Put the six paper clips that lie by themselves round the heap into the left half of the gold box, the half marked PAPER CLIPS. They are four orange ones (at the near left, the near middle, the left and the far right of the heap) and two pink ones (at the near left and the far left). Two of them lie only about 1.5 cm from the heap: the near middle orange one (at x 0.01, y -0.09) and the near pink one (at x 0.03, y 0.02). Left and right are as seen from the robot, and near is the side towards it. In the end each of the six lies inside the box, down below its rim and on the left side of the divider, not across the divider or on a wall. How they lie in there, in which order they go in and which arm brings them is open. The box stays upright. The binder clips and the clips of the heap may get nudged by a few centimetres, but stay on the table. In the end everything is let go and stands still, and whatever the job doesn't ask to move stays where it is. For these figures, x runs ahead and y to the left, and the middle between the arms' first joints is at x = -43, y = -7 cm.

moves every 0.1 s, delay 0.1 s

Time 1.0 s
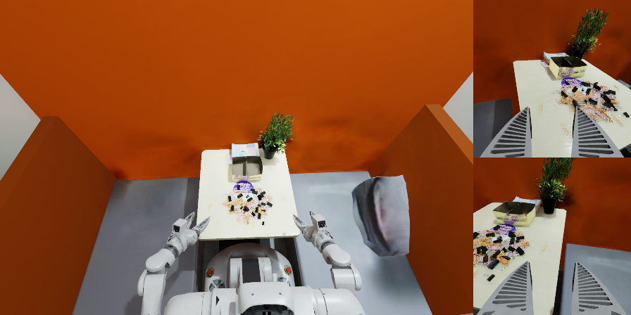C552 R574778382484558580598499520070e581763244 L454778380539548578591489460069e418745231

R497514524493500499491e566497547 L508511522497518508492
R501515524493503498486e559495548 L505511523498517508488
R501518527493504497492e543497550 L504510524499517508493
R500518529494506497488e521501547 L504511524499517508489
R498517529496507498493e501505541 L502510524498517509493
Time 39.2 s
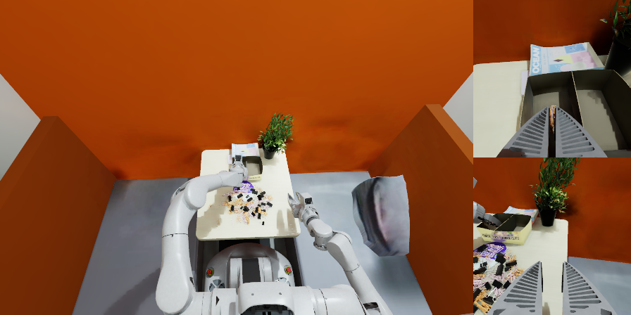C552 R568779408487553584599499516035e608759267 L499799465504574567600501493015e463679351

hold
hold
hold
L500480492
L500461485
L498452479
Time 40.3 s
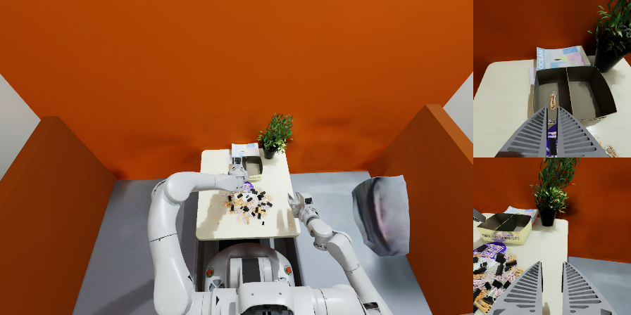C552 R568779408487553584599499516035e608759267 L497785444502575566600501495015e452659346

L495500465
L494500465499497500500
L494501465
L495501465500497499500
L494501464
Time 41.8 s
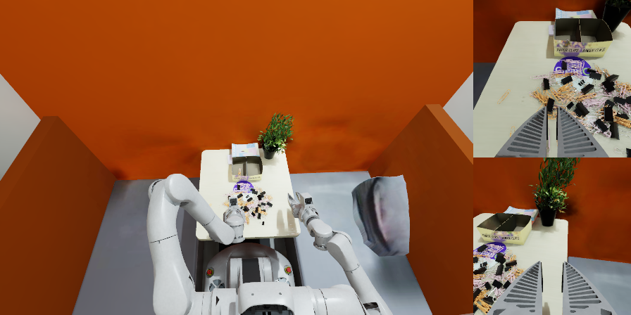C552 R568779408487553584599499516035e608759267 L490793391495578563600501507015e456655345

L498511483e516506502
L498511485499499500500e517507502
L497511485
L497509488
L497508490
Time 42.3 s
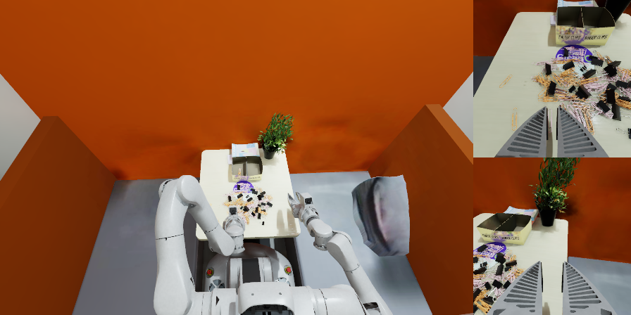C552 R568779408487553584599499516035e608759267 L490798384495578562600501508015e462660346

L499506492500499500500
L499505493
L499504494
L499504494
L499504495
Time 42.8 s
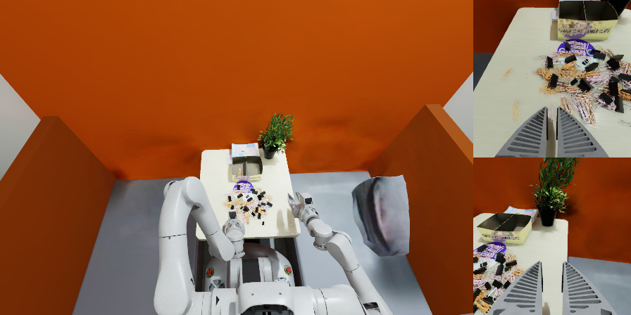C552 R568779408487553584599499516035e608759267 L490801382494578562600501508015e465663347

L498504495
L498502496
L499500498
hold
hold
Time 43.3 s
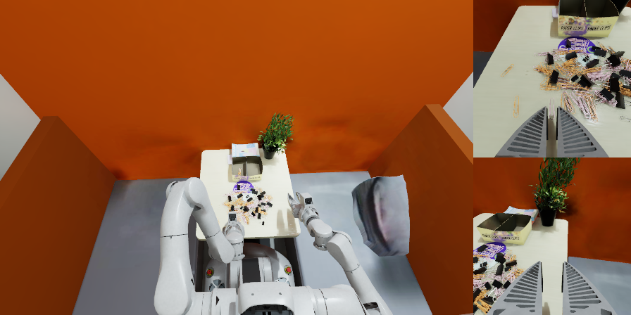C552 R568779408487553584599499516035e608759267 L489802380494578562600501508015e465665348

hold
L499503506
L499506513
L498508517
L497509516
L497509513
L497509510
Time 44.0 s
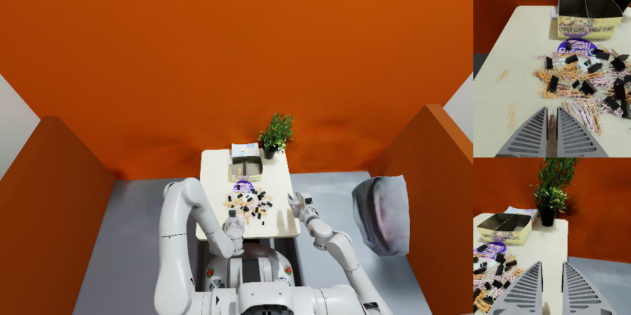C552 R568779408487553584599499516035e608759267 L489805387495578562600500508015e464666348

L497507504
L498505499
L498504495
L498504495
L499504494
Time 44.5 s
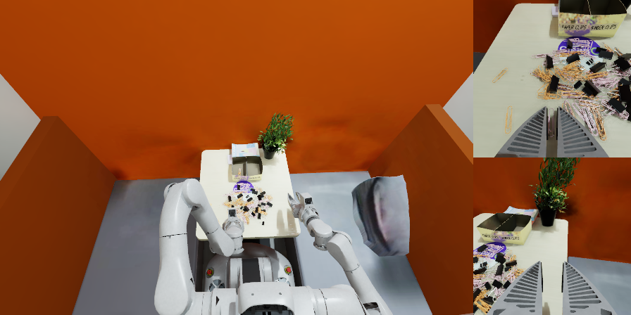C552 R568779408487553584599499516035e608759267 L489807387494578562600500508015e464668349

L500503494
L500503494
L500503494
L500503494499500500490
L500503493499500500490
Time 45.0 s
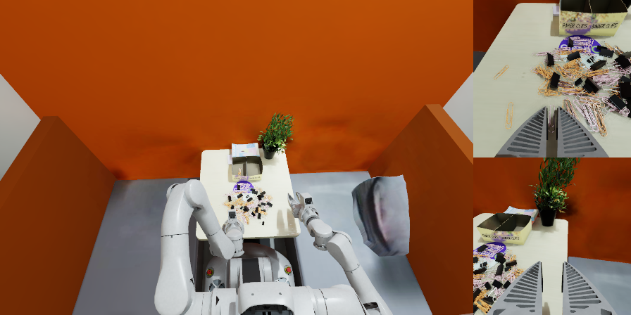C552 R568779408487553584599499516035e608759267 L489808386494578562600500509010e465670349

L500503494
L501503494
L501498495
L500494496
L500482498
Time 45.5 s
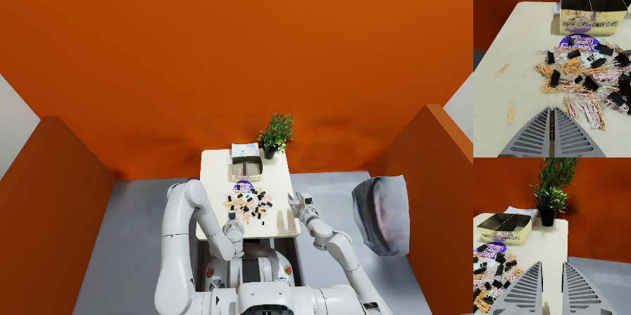C552 R568779408487553584599499516035e608759267 L489807384495579562600500508004e465668349

L499472501
L498480502
L497492502
L497499500
L498500499
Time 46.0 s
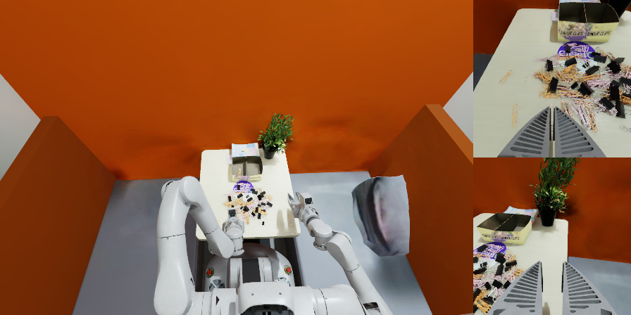C552 R568779408487553584599499516035e608759267 L489800384495578562600500508004e462660347

L498500499
L498500499
L498500500
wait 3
L501485516
L504471532501502500500
L505469540502502500500
L504476538502502500500
L504482535
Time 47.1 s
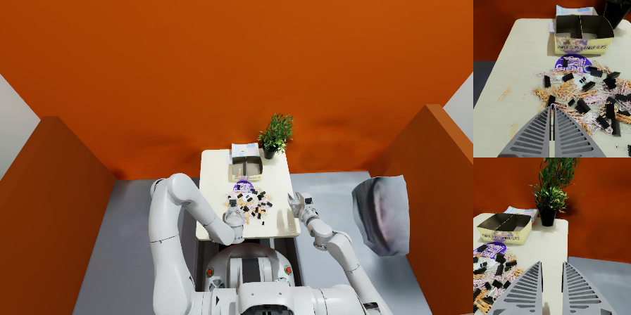C552 R568779408487553584599499516035e608759267 L491791396496578562600501505004e456652343

L504487535501501500500
L505491537501502500500
L505493536e490502501
L504495536501502500500e490506503
L504497537502502500500
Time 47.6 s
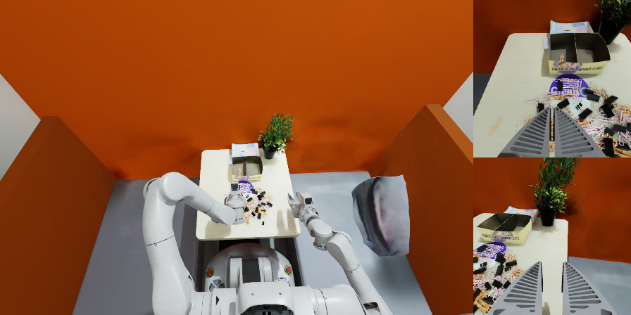C552 R568779408487553584599499516035e608759267 L493786414498577564600501503004e453650342

L505498535
L507498535501502500500
L506499535501503500500e496510505
L505499534e495512505
L504499534500502500500
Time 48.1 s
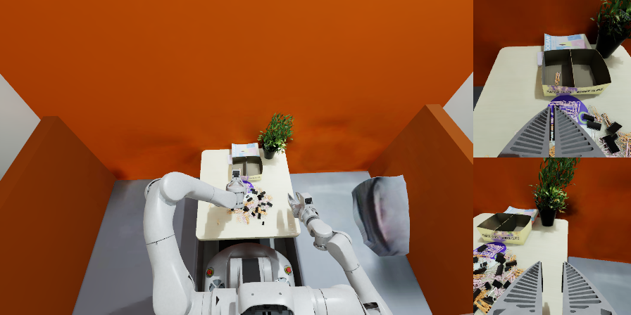C552 R568779408487553584599499516035e608759267 L495784432500576565600501499004e452653344

L504499536501503500500
L505498535
L506499535501502500500
L507500535501502500500e507517507
L506501533501502500500e506518507
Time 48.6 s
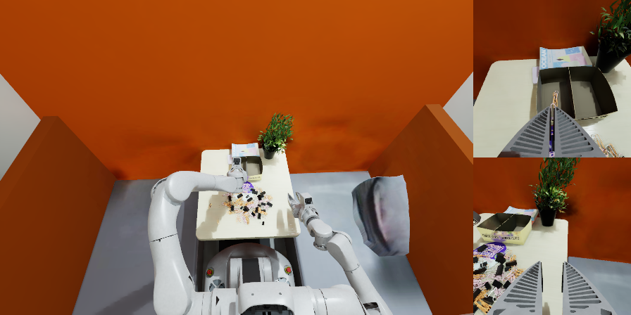C552 R568779408487553584599499516035e608759267 L498782450502575567600500496004e455659346

L503515528
L503524523
L504526518500502501500
L503516509
L501515505
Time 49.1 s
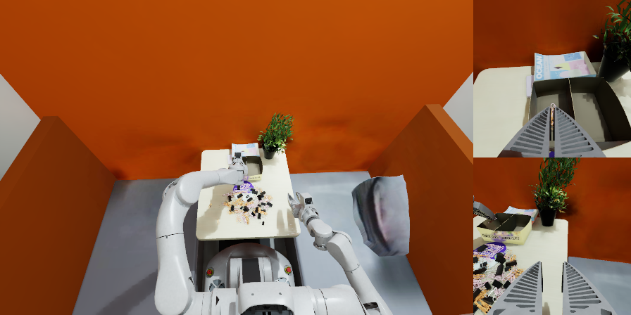C552 R568779408487553584599499516035e608759267 L499790461504574567600500494004e460669349

L501516505
L500517505
L500515503
L500512503
L501510502
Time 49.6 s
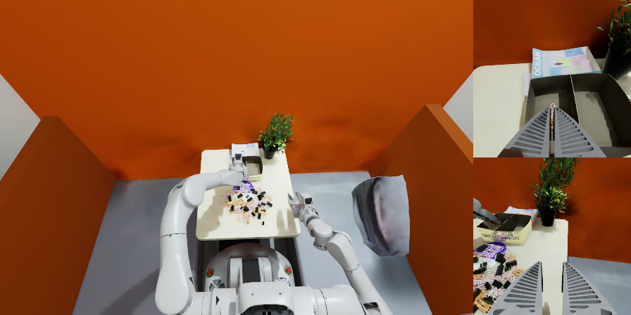C552 R568779408487553584599499516035e608759267 L499796463504574567600500494004e463675350

L500508502
L500508502
L500508502
L500508501
L500506501
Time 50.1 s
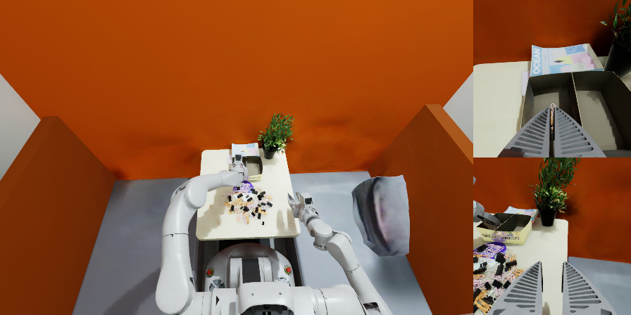C552 R568779408487553584599499516035e608759267 L499799465504574567600500494004e464678351

L500503500
hold
hold
hold
L500501500500500500512
L500501500500500500512
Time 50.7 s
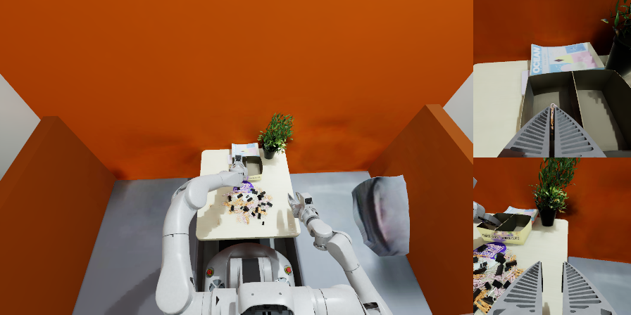C552 R568779408487553584599499516035e608759267 L499799465504574567600501494008e464679351

L500501500500500500508
hold
hold
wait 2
L500480493
L500460485
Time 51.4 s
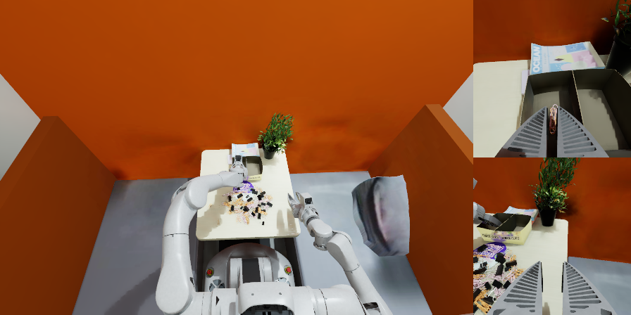C552 R568779408487553584599499516035e608759267 L499799463503575566600501494015e462675350

L496452477
L491457469500498499500
L488476466499497499500
L486491467500496499500
L485500466499496500500
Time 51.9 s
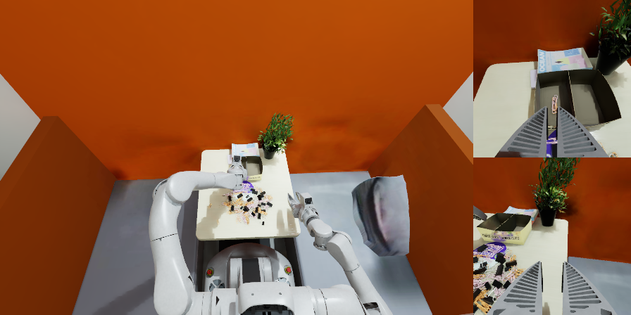C552 R568779408487553584599499516035e608759267 L496784448502575566600501496015e452660347

L490500478
L490499479e484495497
L487501472500497499500e482495496
L485503466499496499500
L491500478
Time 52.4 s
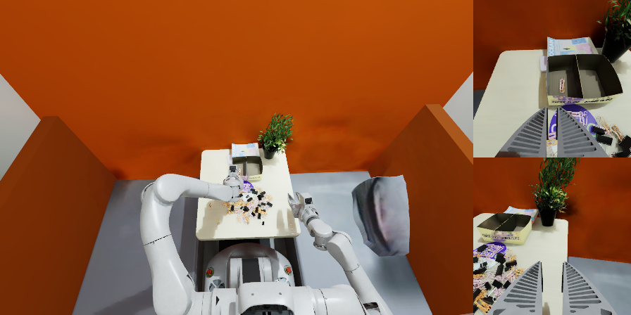C552 R568779408487553584599499516035e608759267 L490786433499576565600500501015e445656344

L491499479
L488500472500498500500
L486501466499496500500e496490495
L492499479e503490496
L492499479
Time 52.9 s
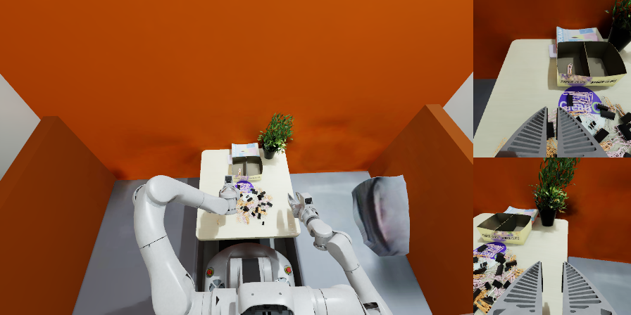C552 R568779408487553584599499516035e608759267 L485787420497577564600501504015e442654343

L489501472500498500500
L487502465499497500500
L492500478e506492497
L492501479500498499500e509492498
L489501473500497500500
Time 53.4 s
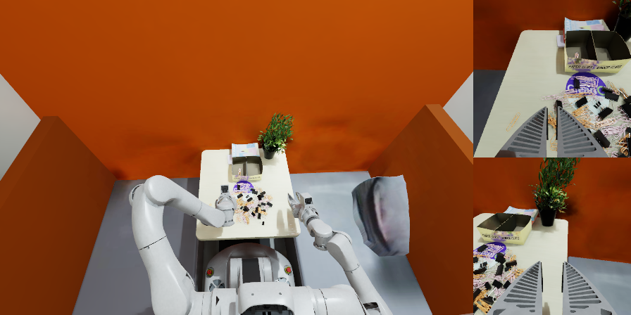C552 R568779408487553584599499516035e608759267 L480788407495577563600500507015e442651342

L487505465499497500500
L492503478
L493507479500499500500e513501503
L490512474500498500500e518507506
L489515469499498500500
